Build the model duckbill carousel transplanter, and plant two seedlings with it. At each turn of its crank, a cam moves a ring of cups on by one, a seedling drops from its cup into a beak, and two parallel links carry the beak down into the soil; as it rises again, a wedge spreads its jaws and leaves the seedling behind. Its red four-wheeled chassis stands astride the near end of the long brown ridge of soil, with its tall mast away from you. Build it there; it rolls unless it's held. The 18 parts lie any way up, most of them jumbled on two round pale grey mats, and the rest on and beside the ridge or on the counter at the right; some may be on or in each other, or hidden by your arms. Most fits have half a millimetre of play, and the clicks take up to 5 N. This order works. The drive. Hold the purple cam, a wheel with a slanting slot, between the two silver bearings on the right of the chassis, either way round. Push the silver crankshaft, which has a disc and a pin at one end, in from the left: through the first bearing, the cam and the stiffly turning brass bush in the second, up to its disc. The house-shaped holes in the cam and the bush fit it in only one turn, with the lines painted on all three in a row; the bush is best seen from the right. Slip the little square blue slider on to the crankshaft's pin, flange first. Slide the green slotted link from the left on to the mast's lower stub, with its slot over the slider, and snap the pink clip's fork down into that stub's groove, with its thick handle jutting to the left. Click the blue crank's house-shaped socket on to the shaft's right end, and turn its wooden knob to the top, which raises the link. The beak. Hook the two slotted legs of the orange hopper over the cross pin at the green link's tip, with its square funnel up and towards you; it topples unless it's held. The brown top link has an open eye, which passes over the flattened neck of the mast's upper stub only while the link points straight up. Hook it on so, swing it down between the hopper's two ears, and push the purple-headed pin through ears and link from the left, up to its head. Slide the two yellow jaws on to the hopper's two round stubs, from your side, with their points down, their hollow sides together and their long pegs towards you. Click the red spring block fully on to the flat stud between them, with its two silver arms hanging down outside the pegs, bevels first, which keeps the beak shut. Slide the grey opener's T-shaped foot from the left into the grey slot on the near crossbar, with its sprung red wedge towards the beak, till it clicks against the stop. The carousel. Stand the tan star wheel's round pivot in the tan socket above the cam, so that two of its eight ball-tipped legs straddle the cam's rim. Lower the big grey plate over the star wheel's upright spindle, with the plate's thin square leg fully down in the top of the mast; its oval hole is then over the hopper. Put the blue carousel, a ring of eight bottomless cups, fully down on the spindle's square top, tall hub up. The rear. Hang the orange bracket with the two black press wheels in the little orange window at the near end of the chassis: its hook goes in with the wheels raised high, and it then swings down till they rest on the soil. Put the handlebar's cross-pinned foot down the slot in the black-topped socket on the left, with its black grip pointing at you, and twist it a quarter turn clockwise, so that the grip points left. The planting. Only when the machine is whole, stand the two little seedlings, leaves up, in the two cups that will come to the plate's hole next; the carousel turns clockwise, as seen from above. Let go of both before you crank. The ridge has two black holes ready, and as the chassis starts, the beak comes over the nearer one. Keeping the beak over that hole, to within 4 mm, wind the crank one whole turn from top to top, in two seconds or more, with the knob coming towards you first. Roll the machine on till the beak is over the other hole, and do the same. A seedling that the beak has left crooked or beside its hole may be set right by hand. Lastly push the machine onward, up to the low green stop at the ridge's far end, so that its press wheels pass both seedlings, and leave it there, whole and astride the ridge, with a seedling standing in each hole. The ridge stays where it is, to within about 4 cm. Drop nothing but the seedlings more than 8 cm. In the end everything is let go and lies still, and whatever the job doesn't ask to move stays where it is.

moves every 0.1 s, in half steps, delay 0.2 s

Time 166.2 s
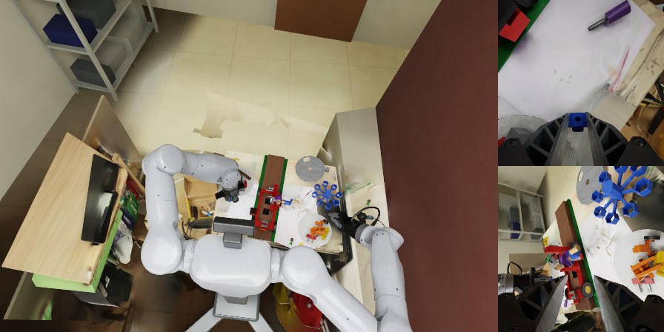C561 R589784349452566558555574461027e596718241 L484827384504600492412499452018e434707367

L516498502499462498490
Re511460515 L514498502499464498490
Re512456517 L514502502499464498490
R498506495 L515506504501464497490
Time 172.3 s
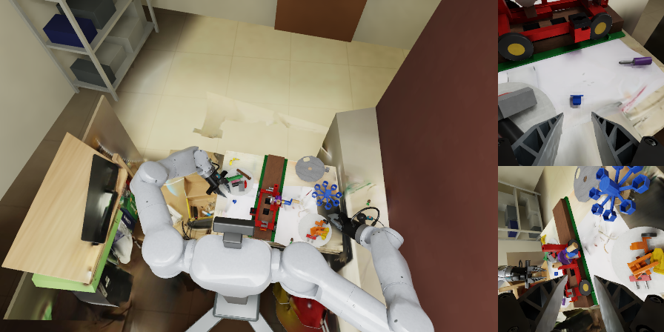C561 R589784349452567557555574461027e600701248 L481828390558572462445500416029e417730361

L499508503
hold
hold
hold
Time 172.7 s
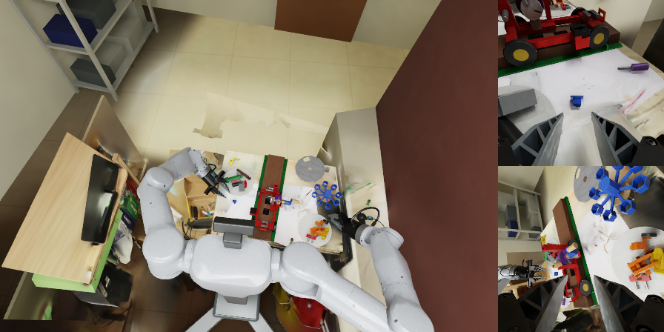C561 R589784349452567557555574461027e600701248 L480829390565563458446500416029e420738361

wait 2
L506504495
L512510492499500503500
L515512489
L514510487
L510510489
L507508492
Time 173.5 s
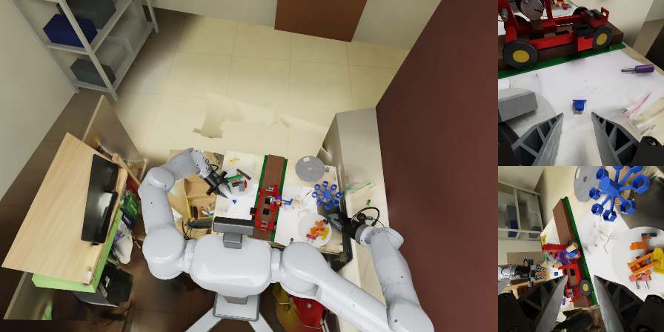C561 R589784349452567557555574461027e600701248 L483830389565564458446500416029e421738361

L506508493
L506510493
L506510493
L505510491501500502500
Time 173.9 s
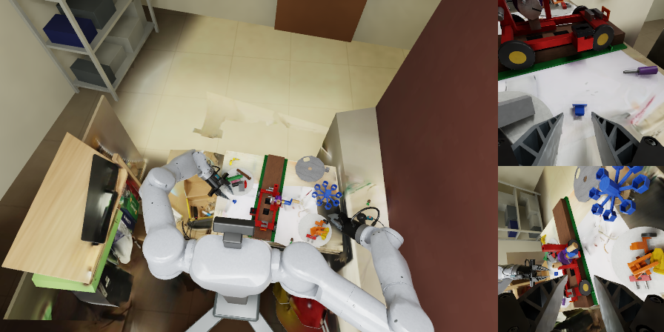C561 R589784349452567557555574461027e600701248 L484831388565564458446500416029e422739361

L504508494
L504506494
L503506497
L504508494
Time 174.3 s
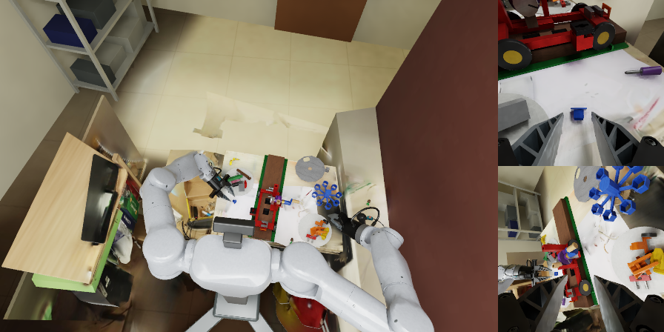C561 R589784349452567557555574461027e600701248 L486833387565564459446500416029e422739361

L504508494
L502506495
L502506495
L503506497
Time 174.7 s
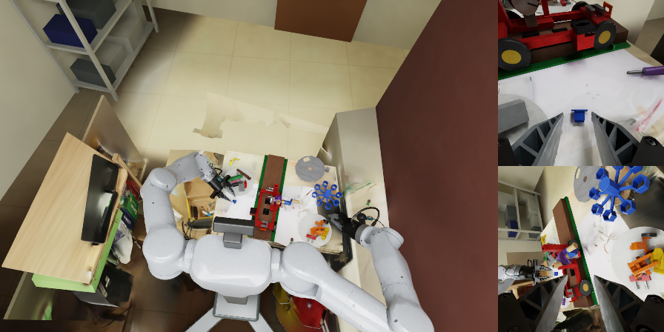C561 R589784349452567557555574461027e600701248 L487833386565564459446500416029e423739361

L504508494
L506508493
L504508494
L502506495
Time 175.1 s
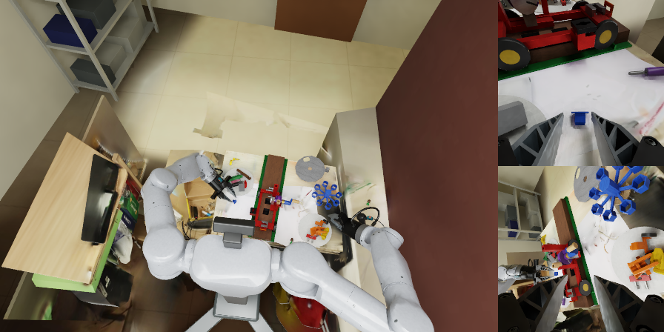C561 R589784349452567557555574461027e600701248 L488834386565564459446500416029e423740361

L498504496
L498502496499500503471
L499502498499500503471
L499502498500500500484
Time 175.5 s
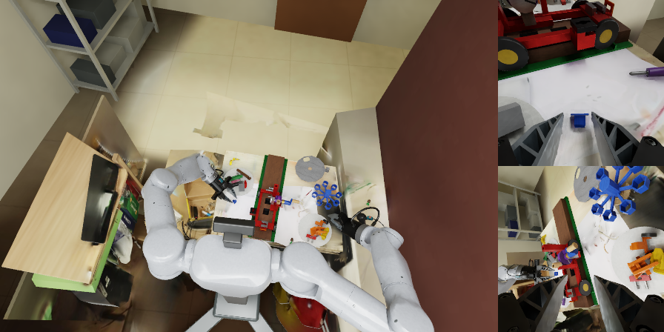C561 R589784349452567557555574461027e600701248 L488835385565564459446500416023e423740361

L498500501500500500490
L498500501500500500490
L498502501500500500490
hold
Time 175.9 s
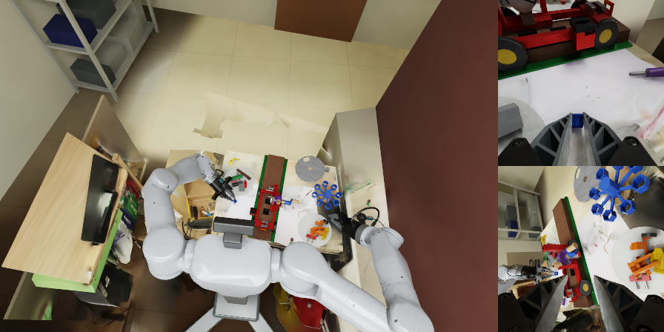C561 R589784349452567557555574461027e600701248 L488835385564564458446499416011e423740361

hold
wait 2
L502472499
L503444501
L512448508500496504490
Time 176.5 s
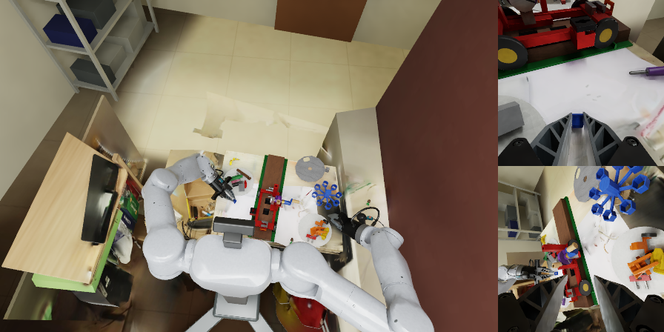C561 R589784349452567557555574461027e600701248 L488835385564564458446499416011e423739361

L520472506499492507490
L526482499497494508490
L524482500498494510490
L528480503500494509490
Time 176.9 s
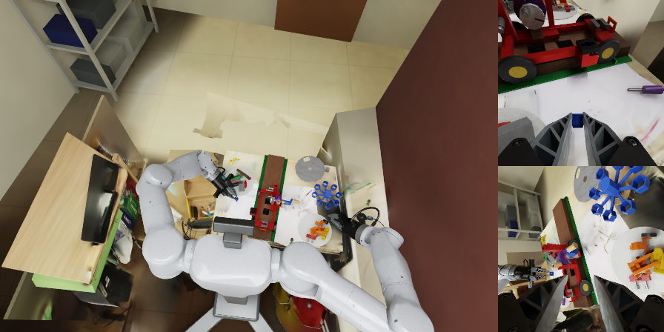C561 R589784349452567557555574461027e600701248 L491827385563566459449495414011e420733362

L529480500497494508490
L529484500497494508490
L529484500497494508490
L530484500497494508490
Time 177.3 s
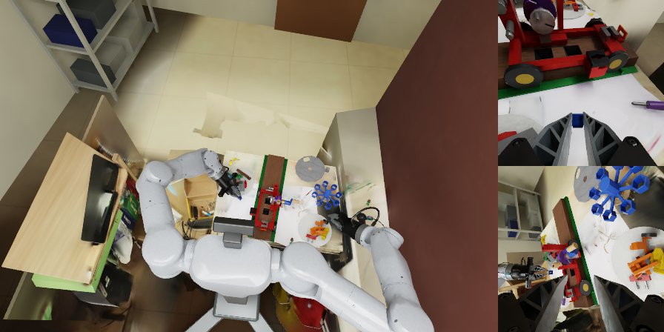C561 R589784349452567557555574461027e600701248 L496825385560570461454490412011e421730363

L531484501498494510490
L531482501498494510490
L529482502499494507490
L529482502499494507490
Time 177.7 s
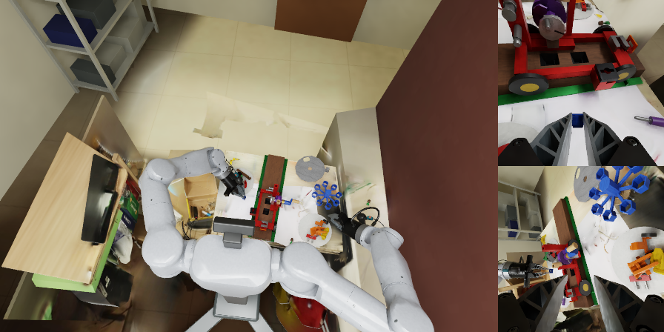C561 R589784349452567557555574461027e600701248 L501823385556573462460484410011e424727364

L531482501497494508490
L533482501497494508490
L531484501497494508490
L531482501497494508490
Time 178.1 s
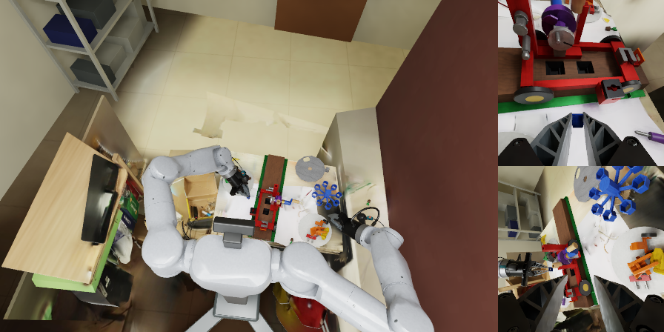C561 R589784349452567557555574461027e600701248 L506820385553576463466479408011e427725366

L529482502500494509490
L530484504500494509490
L530484500499494507490
L528486503498496505490
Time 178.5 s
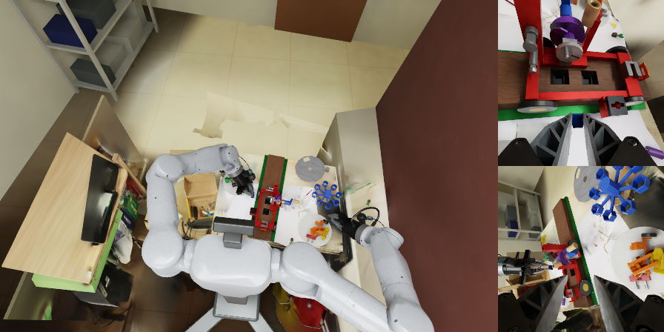C561 R589784349452567557555574461027e600701248 L511818385549579464473474407011e431723367

L523486503498496505490
L523488503500496504490
L521488504500496504490
L519490503500496504490
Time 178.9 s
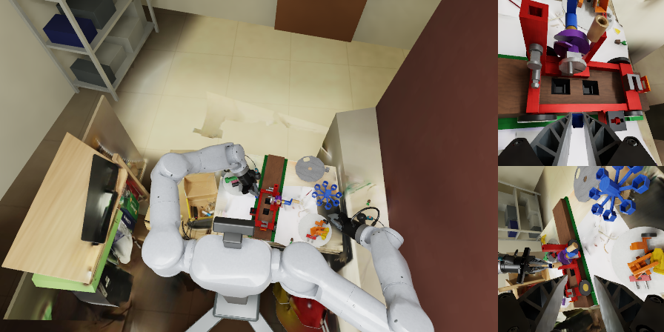C561 R589784349452567557555574461027e600701248 L516816384546581463477471407011e435722367

L517490503500496504490
L512492503
L512494503
L512496503
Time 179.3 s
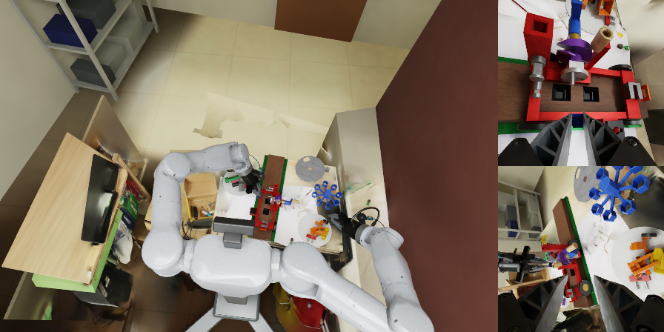C561 R589784349452567557555574461027e600701248 L519815384544582464481469407011e438722368

L514498502
L512498501
L511498500
L512498501
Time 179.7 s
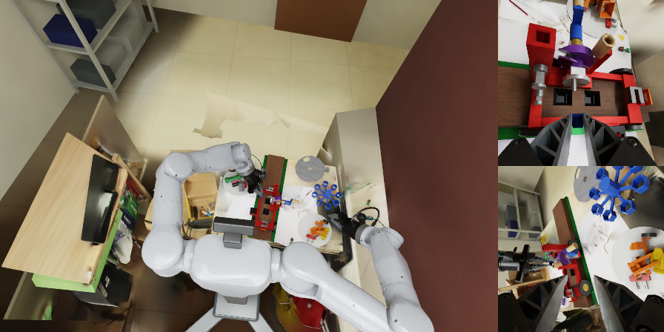C561 R589784349452567557555574461027e600701248 L521815384544582464481469407011e440722368

L512500501
L511500500
L511498500
L511498500
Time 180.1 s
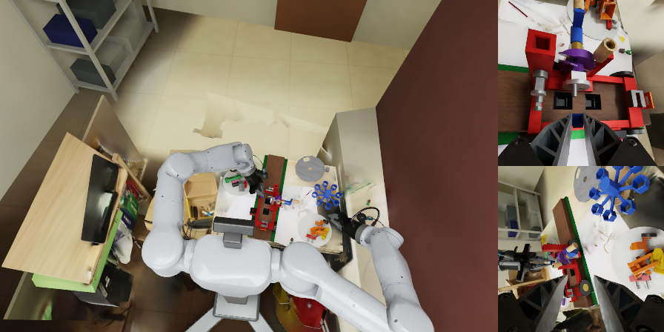C561 R589784349452567557555574461027e600701248 L522815384544582464481470407011e441722368

L512498501
L512498501
L512498501
L509498500
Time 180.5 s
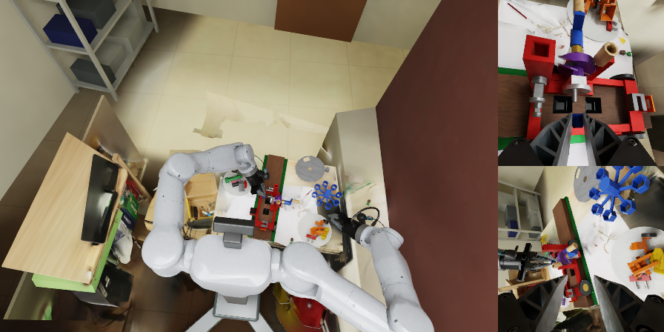C561 R589784349452567557555574461027e600701248 L524815384544582464481470407011e442723368

L506498499
L504498500
L503498501
L503498501
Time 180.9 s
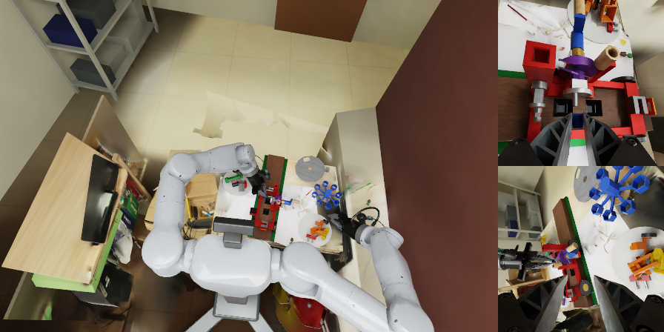C561 R589784349452567557555574461027e600701248 L525815384544582464481470407011e443723368

L503498501
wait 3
L503500503
L504500505
hold
hold
L504500498
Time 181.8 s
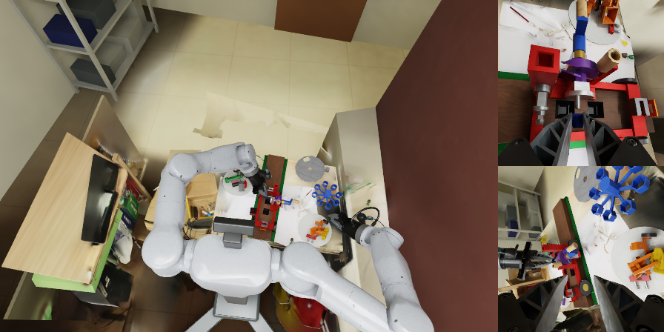C561 R589784349452567557555574461027e600701248 L526815384544582465481470406011e444723368

L505500498
L508500499
L508500499
L506500499
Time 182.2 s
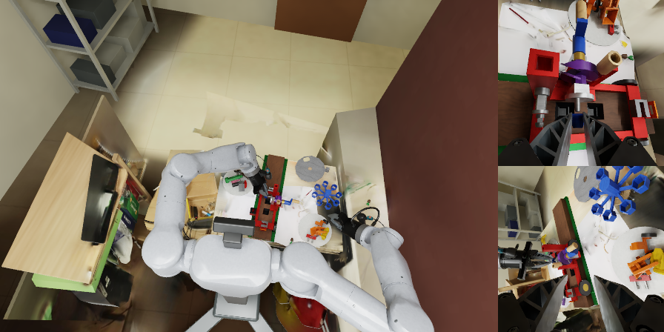C561 R589784349452567557555574461027e600701248 L527815384544582464481470407011e444723368

L505500498
L509500496
L500500500
hold
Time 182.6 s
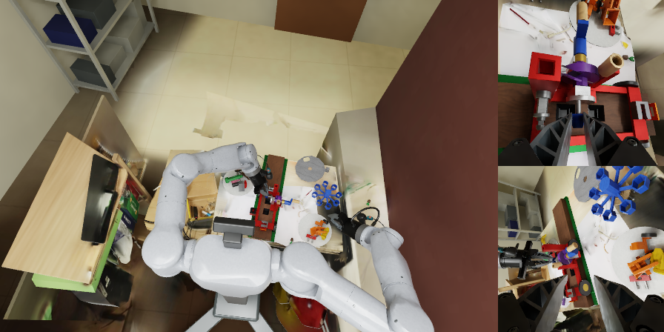C561 R589784349452567557555574461027e600701248 L527815384544582465481470406011e445724368

hold
hold
hold
L496500500
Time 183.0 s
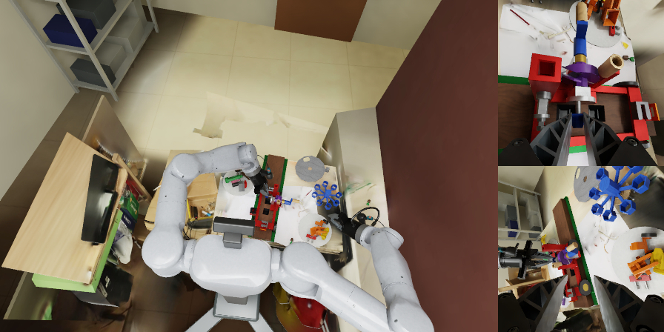C561 R589784349452567557555574461027e600701248 L527815384544582465481470407011e445724368

L491500500
L490500498
L494500501
L497500503
L497500503
L497500503
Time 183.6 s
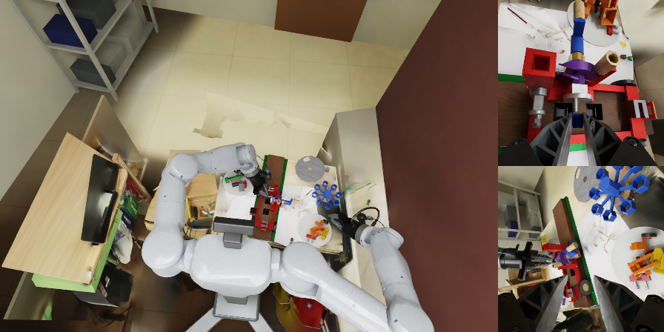C561 R589784349452567557555574461027e600701248 L526815384544582464481470407011e444724368

L497500503
L497500503
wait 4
L500500500501498502490
L501500502
hold
hold
L506500499
L508500499
L510500498
L510500498
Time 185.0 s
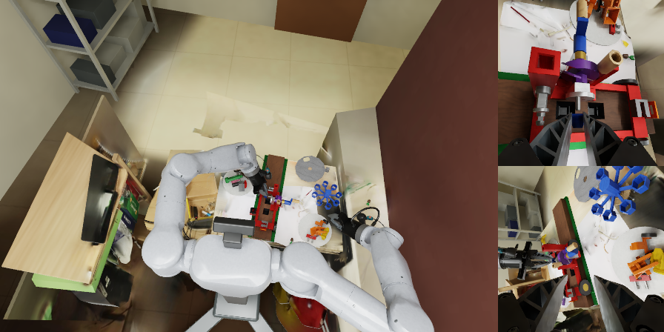C561 R589784349452567557555574461027e600701248 L526815384544583465482470406011e444723368

L510500498
L510500498
L514500496
L500500500
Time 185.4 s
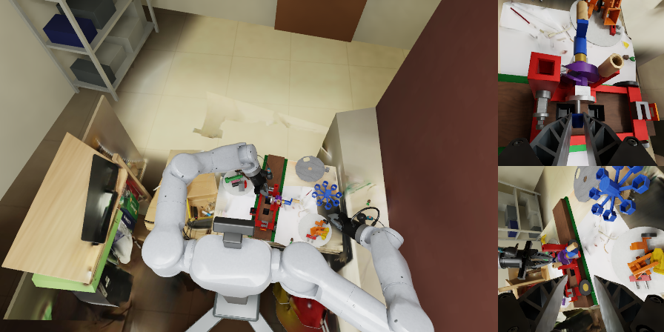C561 R589784349452567557555574461027e600701248 L527815384544583465482470406011e445723368

L500500500
hold
hold
hold
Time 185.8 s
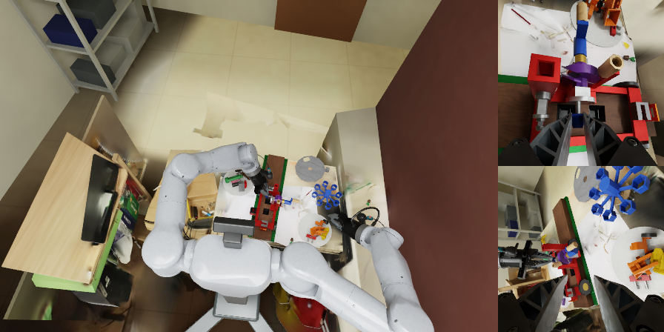C561 R589784349452567557555574461027e600701248 L528815385544583465482470406011e445723368

L497500499
L494500501
L493500499
L496500500
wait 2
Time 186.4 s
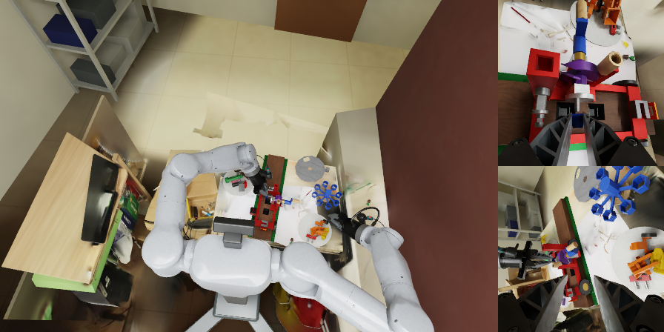C561 R589784349452567557555574461027e600701248 L527815384544583465482470406011e444723368

hold
L501498502
L501496502
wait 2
L504500500
L506500499
L510500498
L511500495
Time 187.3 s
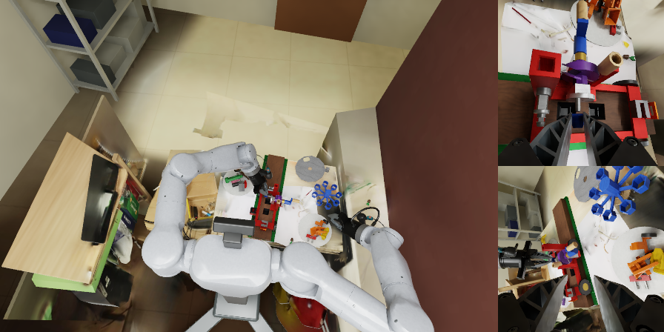C561 R589784349452567557555574461027e600701248 L527815385544583465482470406011e445723368

L511500495
L512500497
L512500497
L510500498
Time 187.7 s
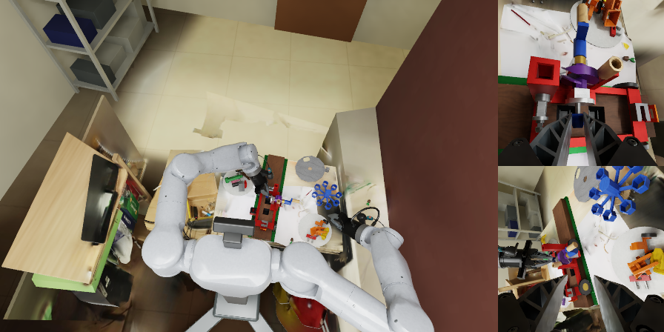C561 R589784349452567557555574461027e600701248 L528815384544583465482470406011e446723368

L510500498
L512500497
L509500496
L507500497
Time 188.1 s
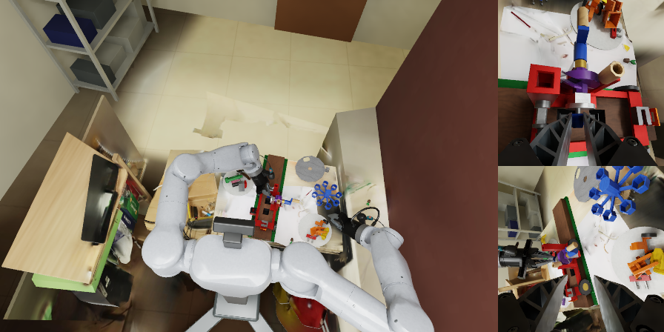C561 R589784349452567557555574461027e600701248 L529815384544583465482470406011e447724368

L508500499
L507500497
L505500498
L504500498
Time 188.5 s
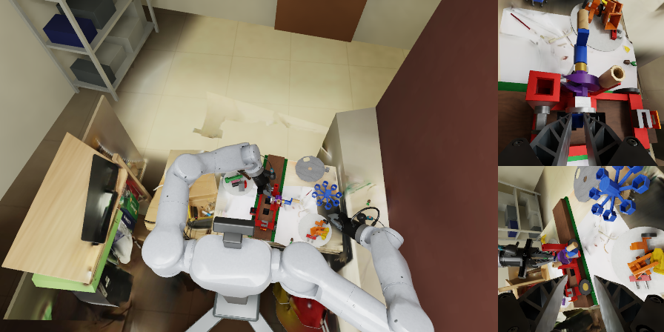C561 R589784349452567557555574461027e600701248 L531815384544583465482470406011e447724368

L504500498
hold
L504500498
hold
hold
L501500497500498500514
L501500497500498500508
L501500497500500500505
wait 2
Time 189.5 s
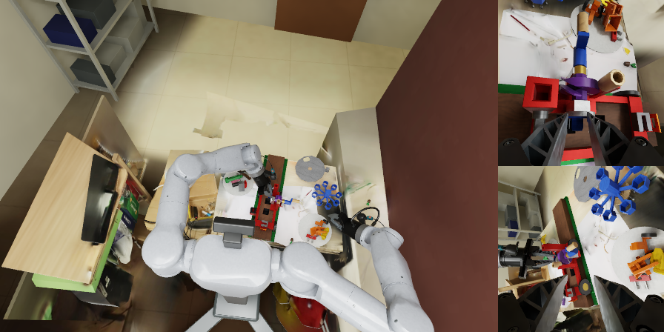C561 R589784349452567557555574461027e600701248 L532815384544583465483470406020e448724368

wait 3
L487498506
L477494508
L471492509
L471492509
L477494508
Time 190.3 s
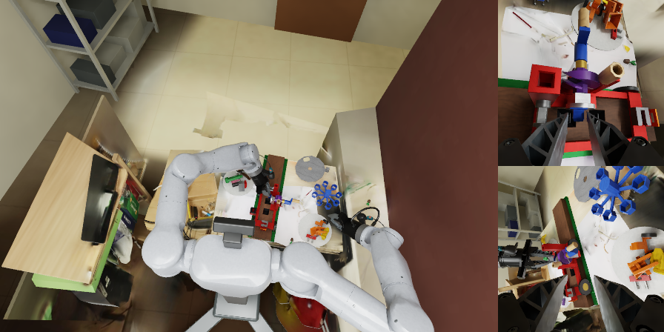C561 R589784349452567557555574461027e600701248 L529814385544583466483470406019e446723368

L477496508500498500500
L475496507499494498500
L472498510499492498500
L472496510501490497500
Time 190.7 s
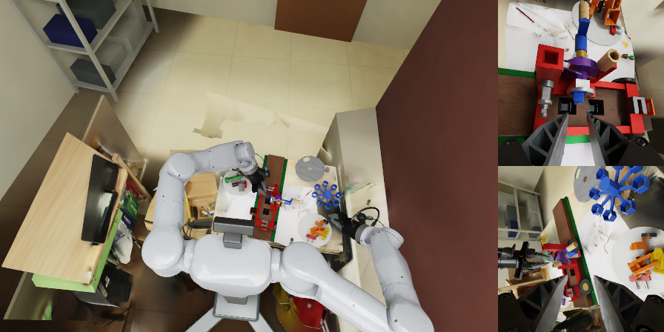C561 R589784349452567557555574461027e600701248 L524813386545583466484470406019e441722368

L474496510501490497500
L476494506498494496500
L478498510500488496500
L476502511499480494500
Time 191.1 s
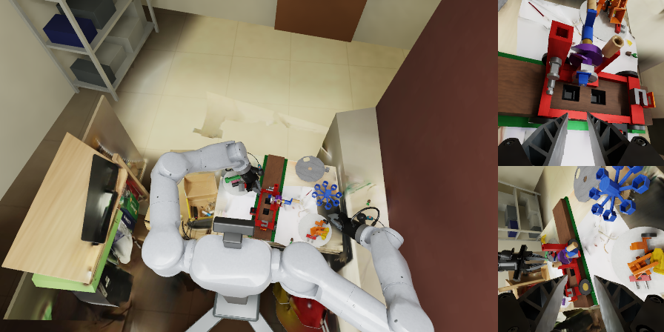C561 R589784349452567557555574461027e600701248 L518813388548582469490470405019e434721367

L474504510497478493500
L478504505498484495500
L481504506499484494516
L479504507499480492516
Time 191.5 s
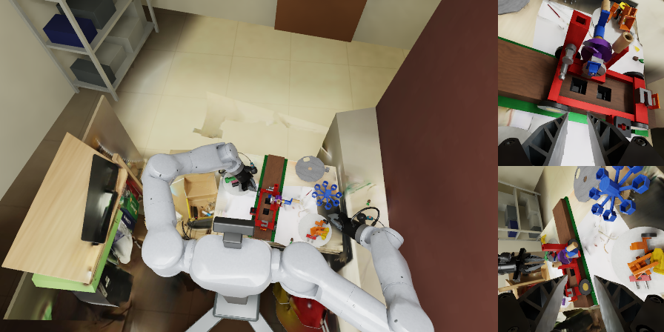C561 R589784349452567557555574461027e600701248 L513814390555580475501470405019e426722366

L474506510497478493509
L481504506498484495500
L481504506499484494500
L479504507499482494500
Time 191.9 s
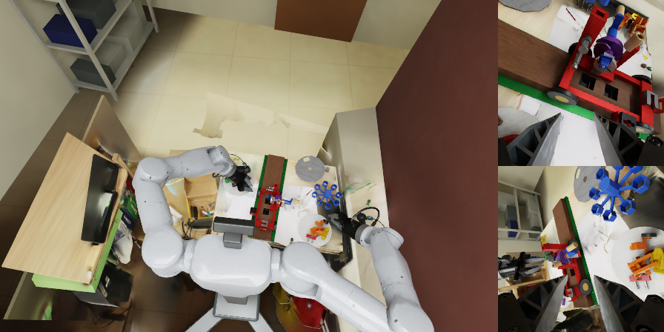C561 R589784349452567557555574461027e600701248 L509815392561577482512469406034e418724363

L474506510497480493500
L481504506499484494500
L479506507499482494500
L479504507499480492500
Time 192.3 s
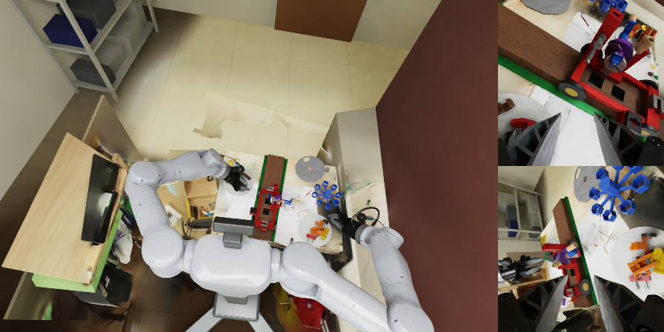C561 R589784349452567557555574461027e600701248 L504816394566574490523467408034e411726360

L474506510499478494500
L479504507498484495500
L481504506498484495500
L478504510499480494500
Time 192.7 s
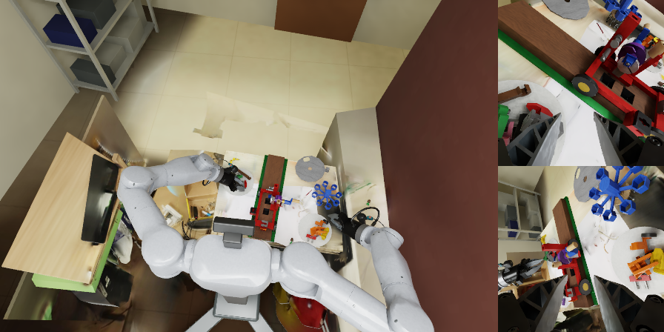C561 R589784349452567557555574461027e600701248 L500817396570571499534466412034e405728356

L475506509499478492500
L479504507499484494500
L479504507498484495500
L478504510499480492500
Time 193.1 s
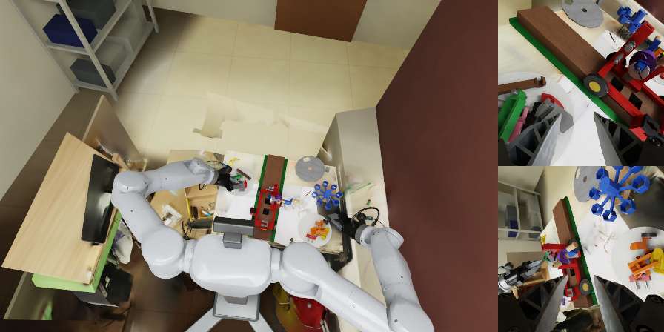C561 R589784349452567557555574461027e600701248 L495818398573568508544463418034e400729352

L474506510499478494500
L478506505498484495500
L481502506499484494500
L476504511499480494500
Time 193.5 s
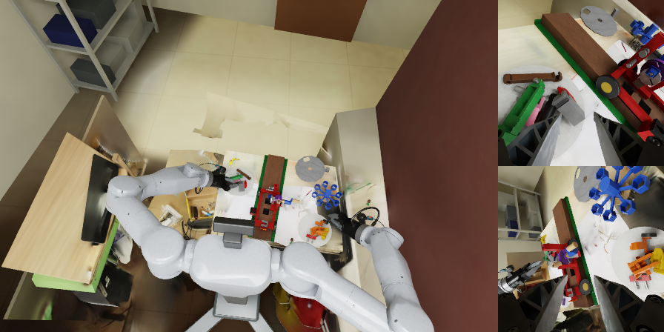C561 R589784349452567557555574461027e600701248 L490820400574565518553461425034e396730348

L474508510497478493500
L481506506498484495500
L481506506500484496500
L478502510499480494500e483514477
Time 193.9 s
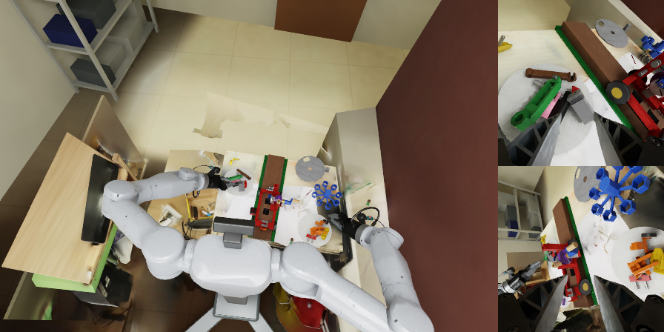C561 R589784349452567557555574461027e600701248 L486821403573562527561457433034e393732344

L475506507498480495500e485514476
L479506507499484494500
L483504506499486494500
L483504506498486495500
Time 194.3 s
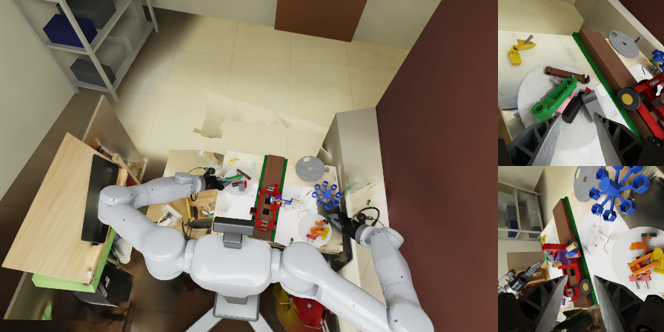C561 R589784349452567557555574461027e600701248 L481822405572560537567455442034e390734340

L484504507498486496500
L485502507500488496500
L489502505500490496500
L488504503498490496500
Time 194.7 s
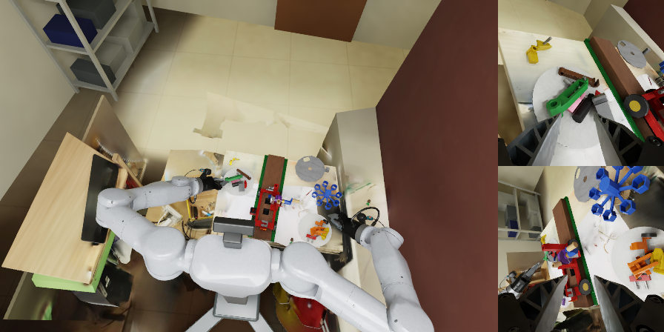C561 R589784349452567557555574461027e600701248 L477823406570557543571452449034e389734338

L493502503499492498500
L493500503501494497500
L493498503501494497500
L493502503499494498500
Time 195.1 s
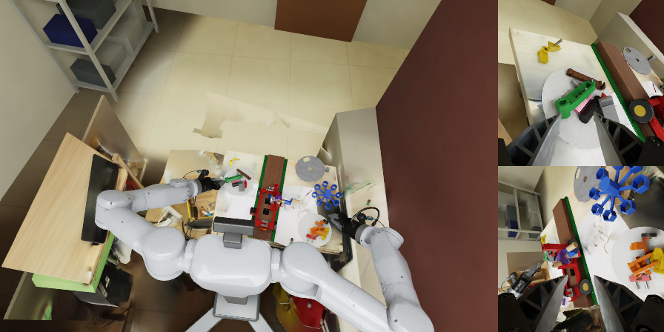C561 R589784349452567557555574461027e600701248 L475823407568556547573450454034e388735337

L494500505499494498500
L494500505499492498500
L493500503501492497500
L494502501501494497500
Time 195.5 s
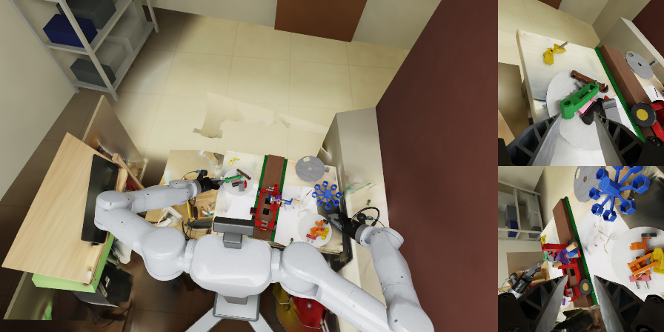C561 R589784349452567557555574461027e600701248 L474823408566555550575449457034e388735336

L493502503499494498500
L494500505499494498500
L494500505499494498500
L493502503499494498500
